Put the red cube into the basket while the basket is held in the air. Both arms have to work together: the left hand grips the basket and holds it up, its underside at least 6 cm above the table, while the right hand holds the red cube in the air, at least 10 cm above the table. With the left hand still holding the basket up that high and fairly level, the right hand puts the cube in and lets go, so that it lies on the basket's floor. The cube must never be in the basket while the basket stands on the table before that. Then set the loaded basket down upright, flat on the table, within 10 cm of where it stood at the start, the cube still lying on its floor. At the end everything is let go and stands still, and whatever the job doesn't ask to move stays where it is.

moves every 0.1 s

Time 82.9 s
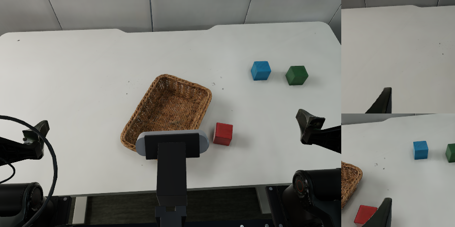C558 R578603316495551586600508500100 L428602311504549587600500496102

R498501503498497498500 L506498508495504500495
R495502506496495496500 L513496515491508499495
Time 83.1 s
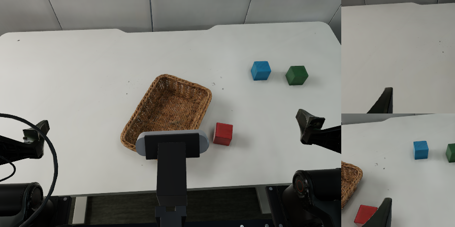C558 R578603316495552585600508501100 L429603312505553585600500495099

R491505512493490493500 L519494524487511498490
R487506517491486490500 L524491529487513497492
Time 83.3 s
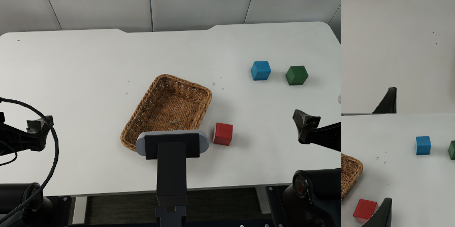C558 R577604318493556582600504506100 L432603316510560579599498489092

R485507520490483489500 L526493534487513497490
R483508521489481489500 L528496536487513496493
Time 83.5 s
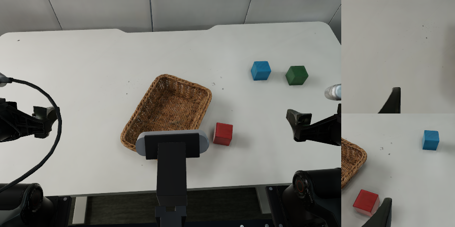C558 R574606320489562578599498515100 L435603321517567573598495482086

R483508521490481490495 L528500537487513496490
R483508520491482491495 L528504537487512496492
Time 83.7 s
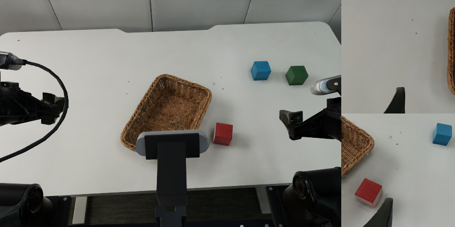C558 R572608323485568572596494526098 L439604327523572565597491476080

R488504515495487493500 L522503528491509497500
R488504514496487494500 L522506527491508497492
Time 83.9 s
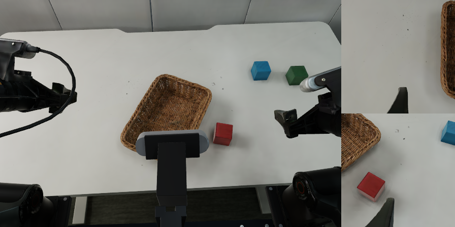C558 R570610325483572568594491533097 L443605331527576559595488472076

R487506515495486494500 L524510529491507497493
R488506514495487494500 L523510528491507497500
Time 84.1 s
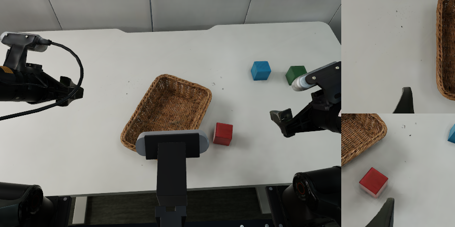C558 R568612327481575564591489540097 L446608336530580552594485469071

R487507514495487495500 L524514528491507497492
R486508514495486495500 L524517528491507497492
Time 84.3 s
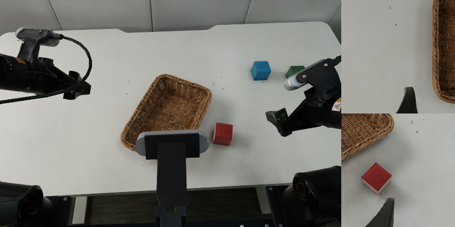C558 R566613329479578559587488547097 L449611340533582546593481467066

R487508514495486495500 L523518526491506497500
R487509514495486495495 L524520525491505497493
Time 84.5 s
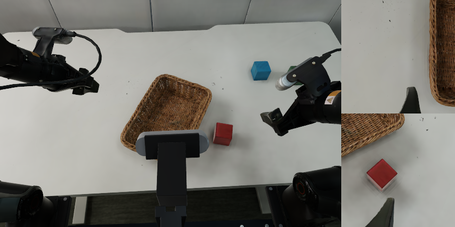C558 R564616330476581554583487555096 L452616344535585539591478466062

R487511515495485495495 L524524525491505497494
R487511514495486496500 L523522523492505497500
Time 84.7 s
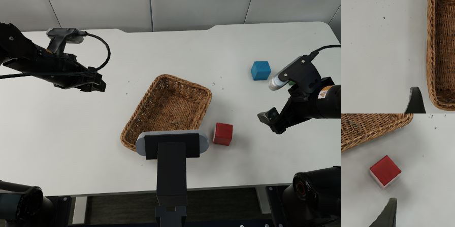C558 R562618332475583549578487562092 L455620348537587532590475465058

R487513513495486496500 L523525521492505498500
R486515513495485496500 L523528520492505498500
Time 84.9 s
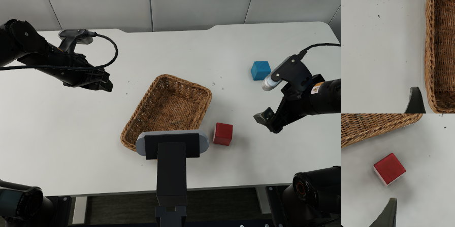C558 R560621334474586544573488568092 L458625351539588527589472464058

R487514512495486496500 L521527517493504498500
R485517512495484496495 L521529515493503498500
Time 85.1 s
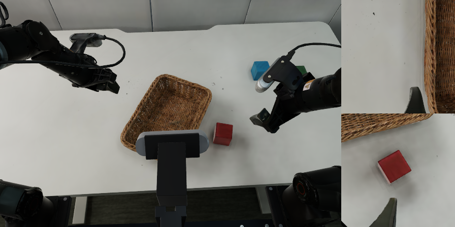C558 R558624335472588538566489574091 L461630353540589521588470464058

R483521512494483496495 L522531515493503498500
R486516510496486498500 L517523512495503499500
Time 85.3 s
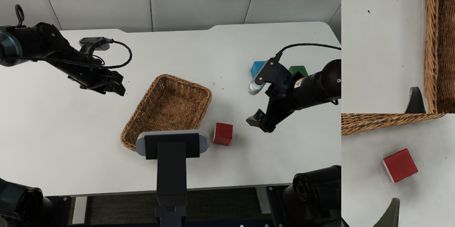C558 R556628336472590532559490580088 L464636355540590516587468464058

R486519509495485498500 L515522510495502499500
R484525509494483497500 L516523509495502499500
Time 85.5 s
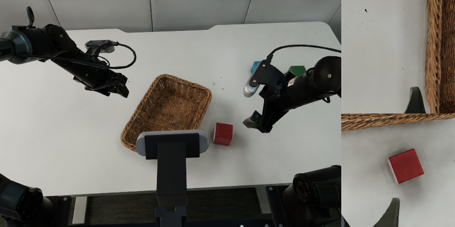C558 R554631337470592527552492585088 L466640356540591513587466464058

R483529508493481497500 L515524507495502499500
R485528507494483497500 L513520506496502499500
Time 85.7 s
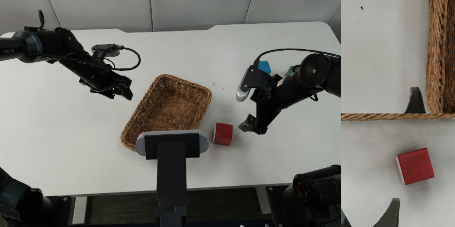C558 R552637338470594518543496590088 L467644357541591509587465464058

R488521505496487498500 L510513505498502499500
R490517504497489499500 L508506504
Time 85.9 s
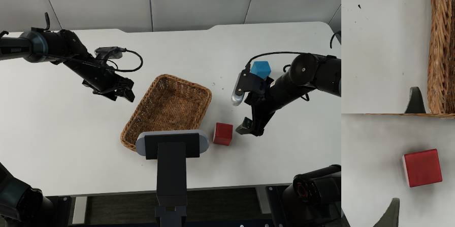C558 R550641338471595513536498593088 L468646357541591508586464464058

R491515503497491499500 L506502503
R492513503497492500500 L505500503
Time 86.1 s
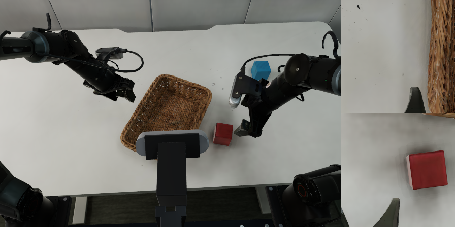C558 R549643338471595510532500595088 L468647358541591507586464464058

R493510503498493500500 L504499502
R495506503499495500500 L504499502
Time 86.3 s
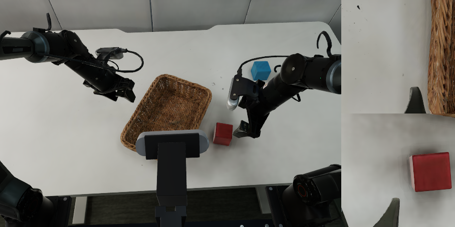C558 R548645338471595508529501596088 L468647358541591508586464464058

R496506502499496500500 L504499502
R496506502499496500500 L504499502
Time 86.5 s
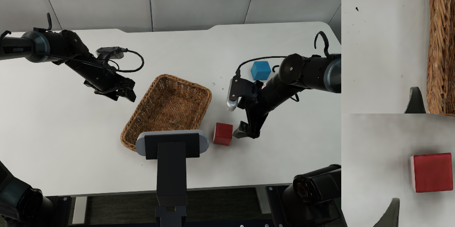C558 R548646338471595507527502596088 L469647358541591508586464464058

R495508501499495500500 L502499501
R495508501498495500500
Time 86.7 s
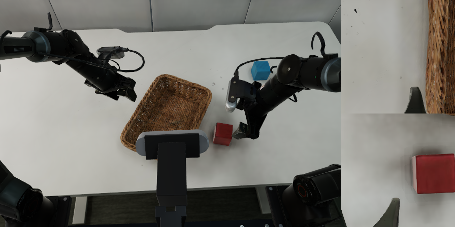C558 R548647338471596505525502597088 L469647358541591508586464464058

R495506501499496500500
R496503501
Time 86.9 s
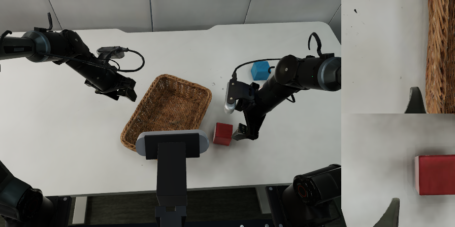C558 R547648338471596504523503597088 L469647358542591508586464463058

R497501502
R498501502
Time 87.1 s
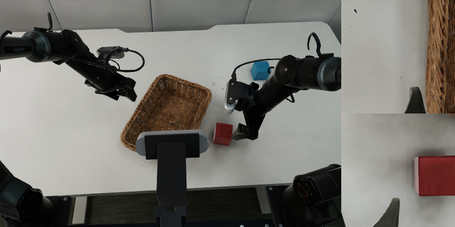C558 R547648338471596504522503597088 L469647358542591508586464463058

R498501502
R498500501
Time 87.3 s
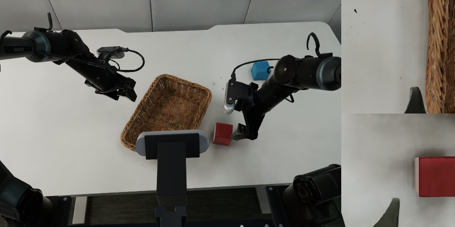C558 R547649338471596504522503598088 L469647358542591508586464463058

hold
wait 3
R497512502 L508511503
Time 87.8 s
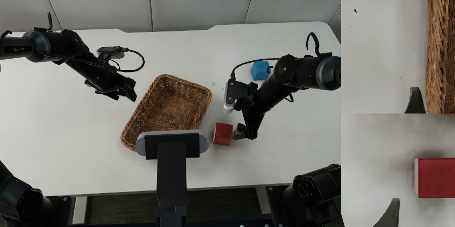C558 R546649338471596504522503598088 L470647358542591508586464463058

R494525504 L515521505499500499500
R492536504501499500500 L520531506
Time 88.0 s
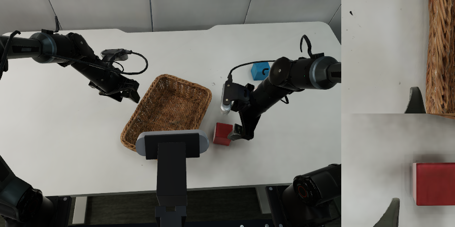C558 R545653340471595504521503598088 L472651359542591507586463464058

R491541502 L522536506500500498500
R494530500 L516525505
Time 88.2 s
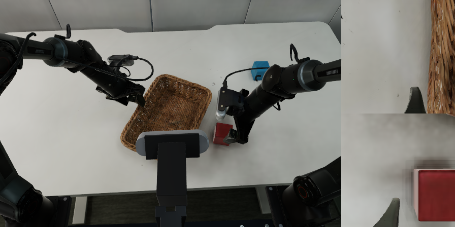C558 R543660340470595504521502598088 L476657360543590506585462464058

R494525500 L513522504
R494524500 L512521504
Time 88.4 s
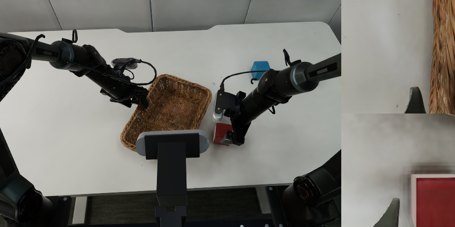C558 R542663341470595505521501598088 L478660360543590507585462464058

R494523497 L511520503
R496519497 L509517502
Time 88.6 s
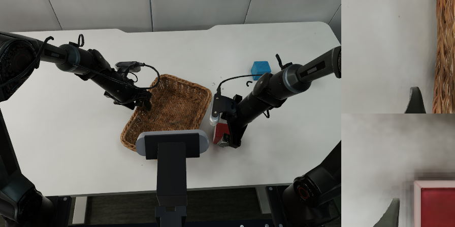C558 R541667342471595505521501598088 L479664361543590507585462464058

R499511497499500500460 L505509501501500500460
R500505496499499500460 L503504501501500500460
